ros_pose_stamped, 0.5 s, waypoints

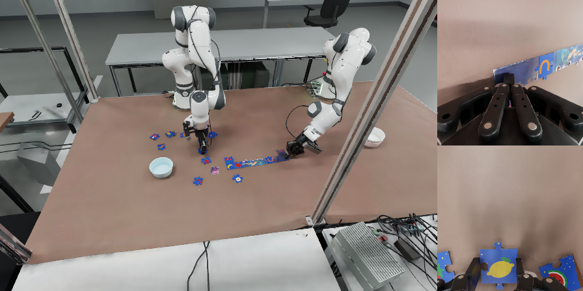R 474 -450 11, 0 0 -100, -99 -12 0, 45. L 588 7 16, 1 -57 -82, 1 -82 57, 0. Camera 1492 -486 987, -73 9 -68, 12 99 0
right_pose: {position: {x: 0.4740, y: -0.4501, z: 0.0109}, orientation: {x: -0.747, y: 0.664, z: -0.003, w: 0.000}}
right_gripper: {position: 0.0446}
left_pose: {position: {x: 0.5876, y: 0.0071, z: 0.0156}, orientation: {x: 0.955, y: 0.008, z: 0.004, w: 0.297}}
left_gripper: {position: 0.0001}

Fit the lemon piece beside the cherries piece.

right_pose: {position: {x: 0.4752, y: -0.4422, z: 0.0353}, orientation: {x: -0.835, y: 0.550, z: -0.002, w: 0.000}}
right_gripper: {position: 0.0044}
left_pose: {position: {x: 0.5880, y: 0.0061, z: 0.0098}, orientation: {x: 0.957, y: 0.008, z: 0.001, w: 0.290}}
left_gripper: {position: 0.0000}
